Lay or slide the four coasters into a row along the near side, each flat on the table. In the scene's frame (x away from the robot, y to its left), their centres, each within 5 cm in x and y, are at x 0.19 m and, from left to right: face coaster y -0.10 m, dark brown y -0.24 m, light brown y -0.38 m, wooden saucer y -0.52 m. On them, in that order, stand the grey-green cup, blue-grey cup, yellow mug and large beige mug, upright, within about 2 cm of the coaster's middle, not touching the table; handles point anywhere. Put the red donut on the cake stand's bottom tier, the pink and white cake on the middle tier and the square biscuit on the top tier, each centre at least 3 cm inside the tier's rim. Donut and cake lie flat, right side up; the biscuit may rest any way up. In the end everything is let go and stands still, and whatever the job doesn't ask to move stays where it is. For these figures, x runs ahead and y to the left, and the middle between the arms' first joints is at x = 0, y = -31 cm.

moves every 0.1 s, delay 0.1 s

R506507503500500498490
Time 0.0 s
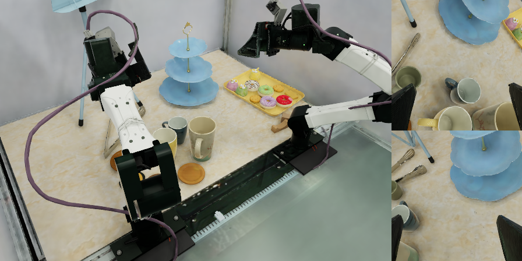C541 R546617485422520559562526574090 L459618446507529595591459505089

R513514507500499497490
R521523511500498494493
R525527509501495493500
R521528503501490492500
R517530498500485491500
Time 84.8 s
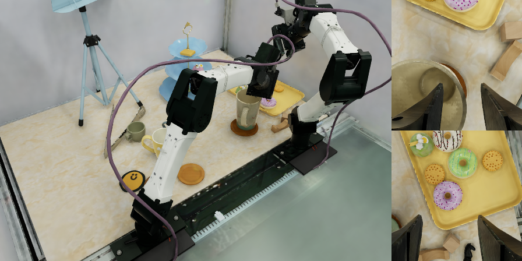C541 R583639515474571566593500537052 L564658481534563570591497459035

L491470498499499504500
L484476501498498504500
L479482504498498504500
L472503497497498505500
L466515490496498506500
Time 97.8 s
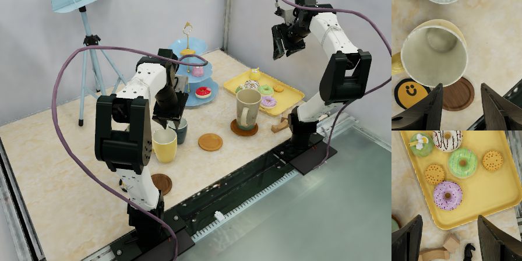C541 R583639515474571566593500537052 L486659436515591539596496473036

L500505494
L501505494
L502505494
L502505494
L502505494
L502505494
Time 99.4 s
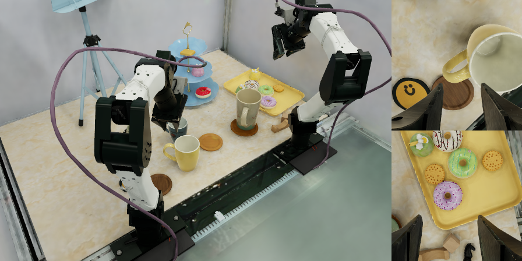C541 R583639515474571566593500537052 L486660435516591538596494472036

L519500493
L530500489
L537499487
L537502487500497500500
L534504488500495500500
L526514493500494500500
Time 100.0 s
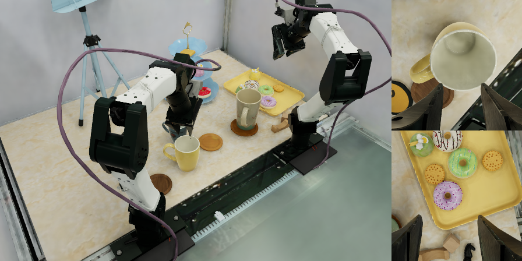C541 R583639515474571566593500537052 L498660430519591536594493467036

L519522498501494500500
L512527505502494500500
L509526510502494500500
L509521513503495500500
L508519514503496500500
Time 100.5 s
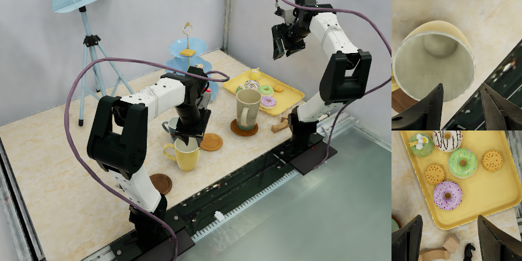C541 R583639515474571566593500537052 L504669427518592535595493470036

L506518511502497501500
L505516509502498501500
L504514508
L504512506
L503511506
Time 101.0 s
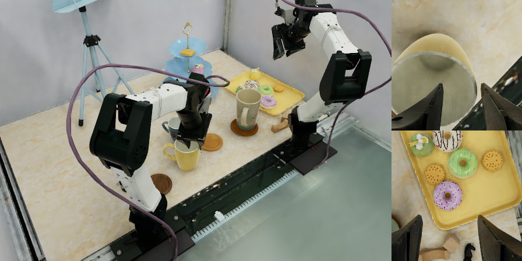C541 R583639515474571566593500537052 L505674429519591537595493471036

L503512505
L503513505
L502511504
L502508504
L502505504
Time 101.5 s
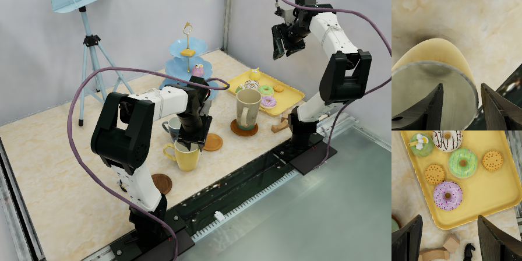C541 R583639515474571566593500537052 L505677430519591538595492471036

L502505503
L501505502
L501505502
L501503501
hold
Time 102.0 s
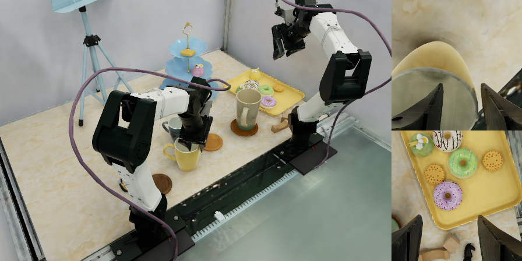C541 R583639515474571566593500537052 L506678430517591538596494471036

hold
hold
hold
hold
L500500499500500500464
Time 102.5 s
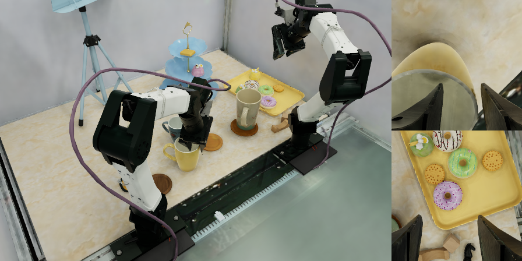C541 R583639515474571566593500537052 L506678431517591538596494472036

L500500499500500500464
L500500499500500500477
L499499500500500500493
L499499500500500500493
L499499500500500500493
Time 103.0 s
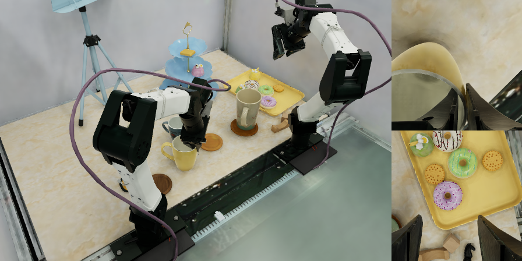C541 R583639515474571566593500537052 L506678430517591538596494472007

L502481507503500499493
L505463513506500498493
L504464510504500498493
L503467509504500498493
L500479503502500499493
L497487496500500500493
L497486496500500500493
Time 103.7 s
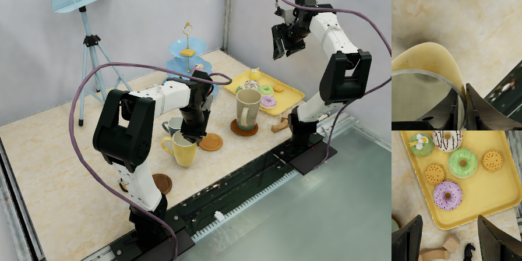C541 R583639515474571566593500537052 L506673431516591537596494472007

L500485501
L501484504503500499493
L502483506504500498493
L503483508505500498493
L503482508505500498493
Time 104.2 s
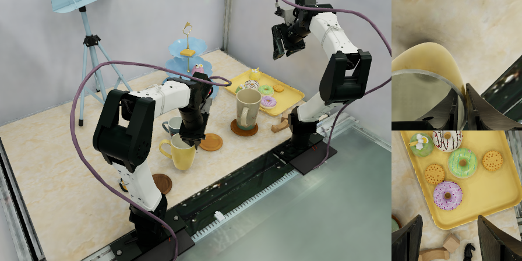C541 R583639515474571566593500537052 L505674428515593534596495473007

L503482509506500497493
L503484508505500498493
L502488506504500498493
L501493504
L500497501
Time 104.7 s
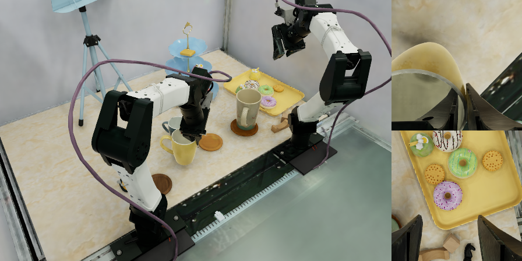C541 R583639515474571566593500537052 L506670430516591537596494472007

hold
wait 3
L503491503500503500493
L506481506500505500493
L515474514501509500493
L522475520500512500493
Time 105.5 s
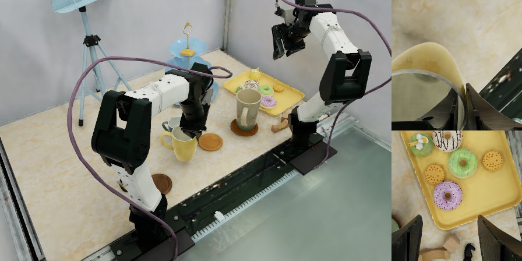C541 R583639515474571566593500537052 L506665432518590539596494471007

L528489522497515502493
L533500522495517503493
L534508522495517503493
L535510523496517502493
L535513525497517501493
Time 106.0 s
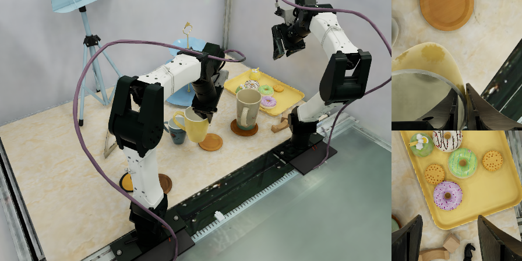C541 R583639515474571566593500537052 L517658443523590537591494458007

L535515526497517501493
L530524521498516501493
L525531514498515501493
L516527505498512501493
L513527504499510500493
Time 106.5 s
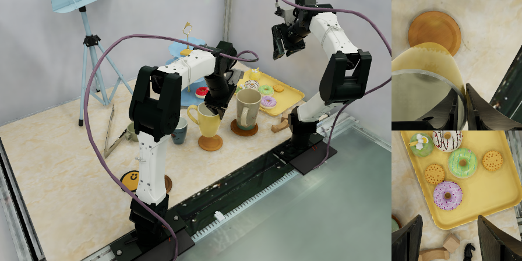C541 R583639515474571566593500537052 L526662451527591532583495445007

L511528503500508499493
L510531503499507499493
L508531500498506500493
L507529500498505500493
L506527500498505500493
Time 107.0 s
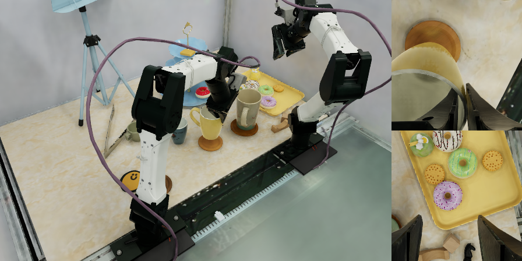C541 R583639515474571566593500537052 L527667453529591531580495441007

L506527499498504500493
L505527499498504500493
L505525498498503500493
L504525498498503501493
L504526498498503501493
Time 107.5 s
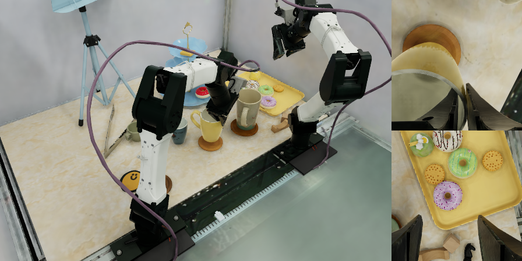C541 R583639515474571566593500537052 L528670453529590531580495440007

L504524498498503501493
L504523497497503501493
L504520497497503501493
L504519497497503500493
L504518497498503500493
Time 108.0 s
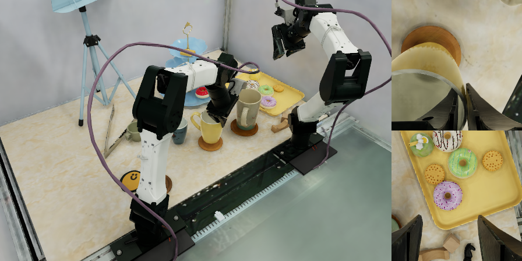C541 R583639515474571566593500537052 L528672453529590531580495440007

L504518497498503500493
L503516497498503501493
L503511497
L503504499
L502502499
